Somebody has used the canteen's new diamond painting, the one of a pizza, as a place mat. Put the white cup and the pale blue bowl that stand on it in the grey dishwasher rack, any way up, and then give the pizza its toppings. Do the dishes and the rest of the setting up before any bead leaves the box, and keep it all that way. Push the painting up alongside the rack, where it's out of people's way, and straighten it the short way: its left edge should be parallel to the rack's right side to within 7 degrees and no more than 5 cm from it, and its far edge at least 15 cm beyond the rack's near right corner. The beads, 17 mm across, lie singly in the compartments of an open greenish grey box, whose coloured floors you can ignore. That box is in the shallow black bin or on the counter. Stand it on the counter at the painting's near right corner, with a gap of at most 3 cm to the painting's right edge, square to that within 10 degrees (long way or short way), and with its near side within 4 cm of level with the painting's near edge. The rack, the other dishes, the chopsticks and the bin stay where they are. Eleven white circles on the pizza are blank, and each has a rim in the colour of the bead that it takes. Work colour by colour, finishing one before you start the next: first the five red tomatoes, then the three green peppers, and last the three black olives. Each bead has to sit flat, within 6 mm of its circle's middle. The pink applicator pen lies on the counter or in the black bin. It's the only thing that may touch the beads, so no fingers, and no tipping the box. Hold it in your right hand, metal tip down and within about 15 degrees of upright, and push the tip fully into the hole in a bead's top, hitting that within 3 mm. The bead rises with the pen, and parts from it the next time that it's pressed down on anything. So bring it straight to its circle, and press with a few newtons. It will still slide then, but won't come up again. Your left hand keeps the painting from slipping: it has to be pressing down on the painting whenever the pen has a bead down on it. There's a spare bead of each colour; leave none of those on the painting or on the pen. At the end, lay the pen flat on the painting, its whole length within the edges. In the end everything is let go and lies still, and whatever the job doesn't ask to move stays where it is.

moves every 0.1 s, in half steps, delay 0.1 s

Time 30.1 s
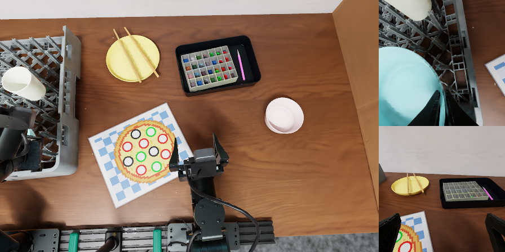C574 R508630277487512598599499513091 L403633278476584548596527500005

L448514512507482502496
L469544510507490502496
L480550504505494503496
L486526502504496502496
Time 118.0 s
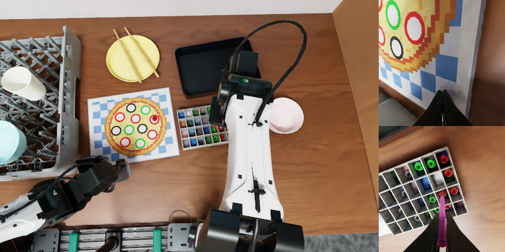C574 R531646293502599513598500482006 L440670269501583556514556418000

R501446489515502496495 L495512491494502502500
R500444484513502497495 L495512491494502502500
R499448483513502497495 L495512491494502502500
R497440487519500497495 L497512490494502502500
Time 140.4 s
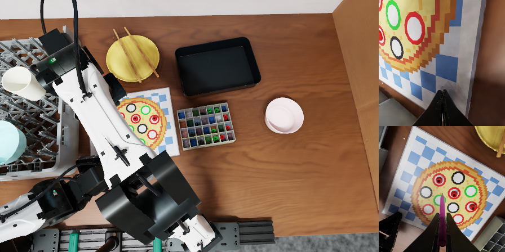C574 R454636302491599512581500558006 L440670269501583556514556418000

R569460511507526505495 L495512491494502502500
R583466496507528505495 L495512491494502502500
R565462493508524506495 L497512490494502502500
R566458495511526507495 L497512490494502502500
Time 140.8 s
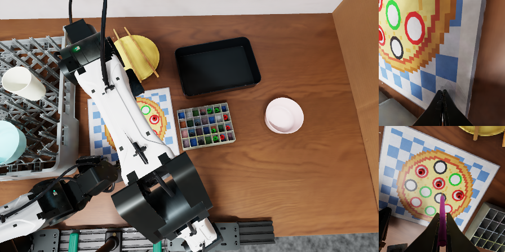C574 R466635303494599511588500548006 L440670269501583556514556418000

R572462492511528507495 L495512491494502502500
R589466488509532505495 L495512491494502502500
R567464493509526505495 L495512491494502502500
R566466495511526504495 L495512491494502502500
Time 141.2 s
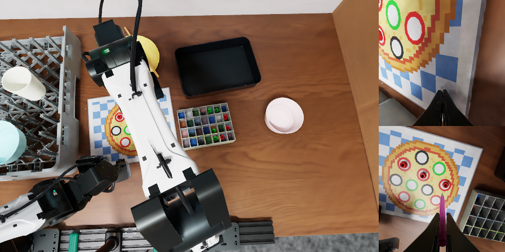C574 R478634301495599512593500537006 L440670269501583556514556418000

R573470491511528504495 L495512491494502502500
R589472488511532504495 L497512490494502502500
R569468492511526504495 L497512490494502502500
R566468492511524504495 L495512491494502502500
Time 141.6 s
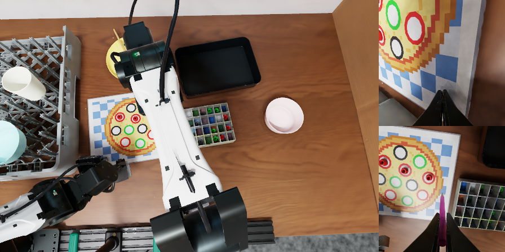C574 R490634300497599513597500525006 L440670269501583556514556418000

R572472490510526502495 L495512491494502502500
R589476488510532502495 L495512491494502502500
R566472492513524503495 L495512491494502502500
R565472490511524501495 L497512490494502502500
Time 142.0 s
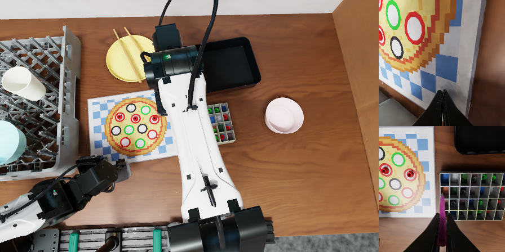C574 R500634298498599513599500514006 L440670269501583556514556418000

R571474488510526502495 L497512490494502502500
R586476488510530502495 L495512491494502502500
R565476490511522501495 L495512491494502502500
R562476490511520501495 L495512491494502502500
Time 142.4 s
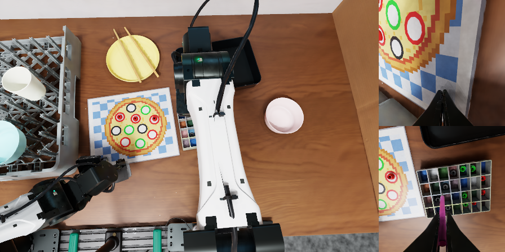C574 R512634297500599513600500501006 L440670269501583556514556418000

R568476488511522501495 L497512490494502502500
R587476485510526499495 L497512490494502502500
R562476490510520499495 L495512491494502502500
R561476489510518499495 L495512491494502502500
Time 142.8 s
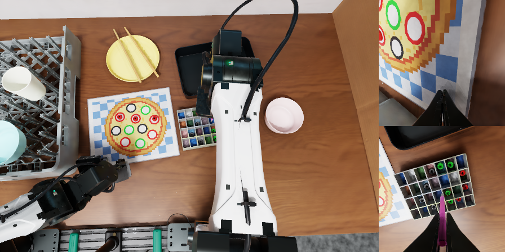C574 R524634296502599513599500487006 L440670269501583556514556418000

R568476488510520499495 L495512491494502502500
R579478486510524499495 L495512491494502502500
R561478489510518499495 L497512490494502502500
R529484497510508499495 L497512490494502502500
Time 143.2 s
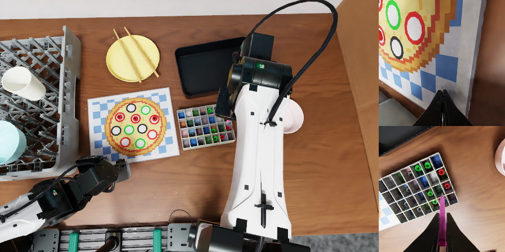C574 R535634294504599513597499475006 L440670269501583556514556418000

R506492501510500499495 L495512491494502502500
R497508500508498501495 L495512491494502502500
R497516497507500499495 L495512491494502502500
R497514497507500499495 L495512491494502502500
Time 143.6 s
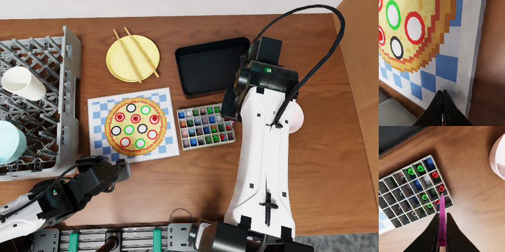C574 R538637294504599514597499474006 L440670269501583556514556418000

R497500497508500501495 L497512490494502502500
R499496498508500501495 L497512490494502502500
R498494501508500501495 L495512491494502502500
R498496501508500501495 L495512491494502502500
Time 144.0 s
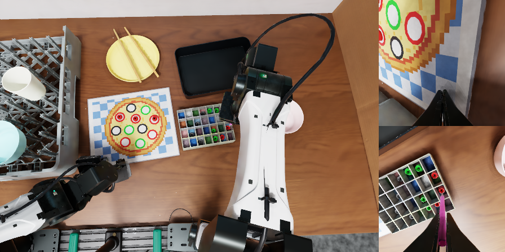C574 R537641294504599514597499474006 L440670269501583556514556418000

R498498501507500499495 L495512491494502502500
R498500501506500501495 L495512491494502502500
R498500501506500501495 L497512490494502502500
R498498501506500501495 L497512490494502502500
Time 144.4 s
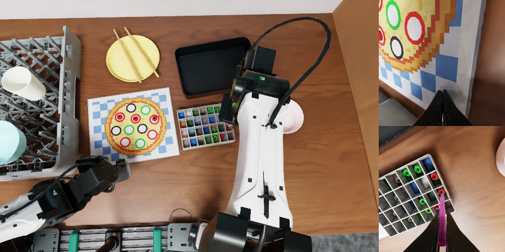C574 R538642294505599515597499474006 L440670269501583556514556418000

R497496500 L495512491494502502500
R498492501 L495512491494502502500
R498490501 L495512491494502502500
R498490501 L497512490494502502500
R498490501 L497512490494502502500
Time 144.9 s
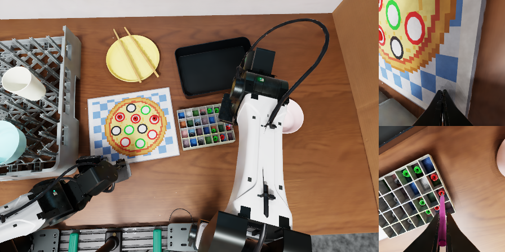C574 R538643294505599515597499474006 L440670269501583556514556418000

R498490501 L495512491494502502500
R500490500 L495512491494502502500
R500490500 L495512491494502502500
R500492500 L497512490494502502500
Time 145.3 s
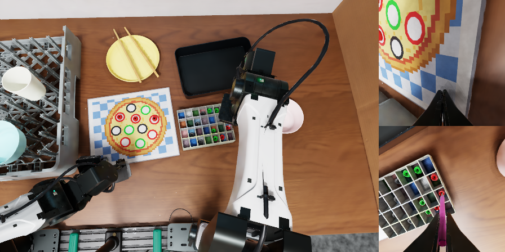C574 R538642294505599516597499474006 L440670269501583556514556418000

R500496500 L497512490494502502500
L495512491494502502500
L495512491494502502500
L495512491494502502500
R500508500498500501495 L495512491494502502500
R500516500496500501495 L495512491494502502500
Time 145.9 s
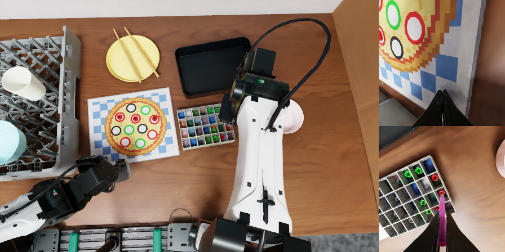C574 R537642294505598517597500474006 L440670269501583556514556418000

R499520498494500502495 L497512490494502502500
R500520497491500502495 L497512490494502502500
R500526497490500503495 L495512491494502502500
R502530499490500503495 L495512491494502502500
R500536497487500503495 L495512491494502502500
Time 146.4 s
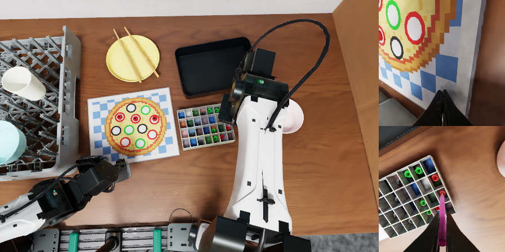C574 R537643294504599516597500474006 L440670269501583556514556418000

R500532497487502503495 L497512490494502502500
R500526497490502503495 L497512490494502502500
R502522499491502502495 L495512491494502502500
R502518499493502501495 L495512491494502502500
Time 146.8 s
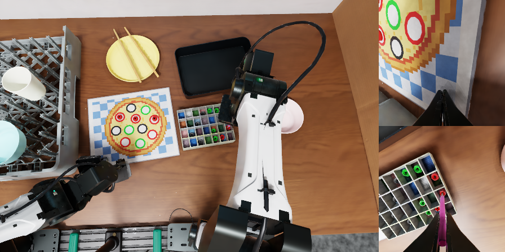C574 R537645294504599514597500474006 L440670269501583556514556418000

R502518499493502501495 L495512491494502502500
R502518499493502501495 L495512491494502502500
R502514499 L497512490494502502500
R500510500 L497512490494502502500
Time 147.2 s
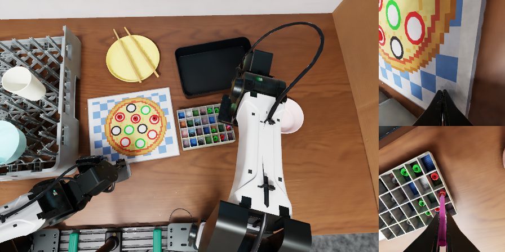C574 R537646294503599513597500474006 L440670269501583556514556418000

R500510500 L495512491494502502500
R500484500504500499495 L495512491494502502500
R500460500513500497495 L495512491494502502500
R499452496515500496495 L495512491494502502500
R499444493515502496495 L495512491494502502500
R498444488515502496495 L497512490494502502500
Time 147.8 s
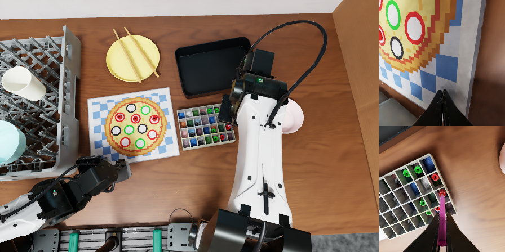C574 R537643294504599516597500474006 L440670269501583556514556418000

R498446488515502496495 L497512490494502502500
R497436490519500495495 L495512491494502502500
R494428489522500495495 L495512491494502502500
R472438497506492498495 L495512491494502502500
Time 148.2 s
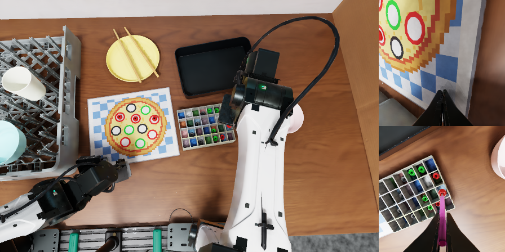C574 R537636292506597522597500474006 L440670269501583556514556418000

R450452508488482502495 L497512490494502502500
R430464522491474502495 L497512490494502502500
R418478527500470500495 L495512491494502502500
R418484511503472500495 L495512491494502502500
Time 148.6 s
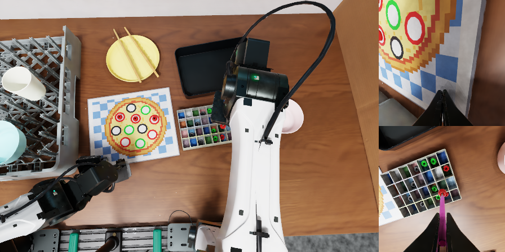C574 R529632291503599517599500483006 L440670269501583556514556418000

R416486505503470500495 L495512491494502502500
R415488501503470500495 L495512491494502502500
R411490496504470499495 L497512490494502502500
R410492492503468500495 L495512491494502502500
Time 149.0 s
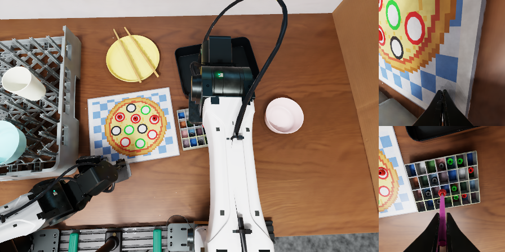C574 R516632292500599516600500501006 L440670269501583556514556418000

R410494489503470500495 L495512491494502502500
R413496489503470500495 L495512491494502502500
R412498488503470500495 L497512490494502502500
R410500489504470502495 L497512490494502502500
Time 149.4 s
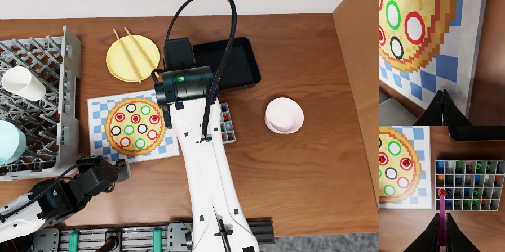C574 R501632291497599516598500519006 L440670269501583556514556418000

R411504490503472500495 L495512491494502502500
R411506490501472502495 L495512491494502502500
R410508492500470500495 L495512491494502502500
R414502496501472502495 L497512490494502502500
